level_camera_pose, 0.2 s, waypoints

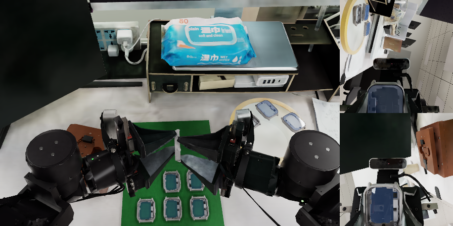R 23 418 233, -92 11 38, 2 97 -23, 36. L 1 422 247, 89 9 45, -1 -98 22, 36. Camera 604, 0 80 60, 100 0 0
R506605308408511538502597477036 L500605312589509545499402522036

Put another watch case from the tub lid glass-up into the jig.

R506605308408511538502597477048 L500606312589510545500402522028
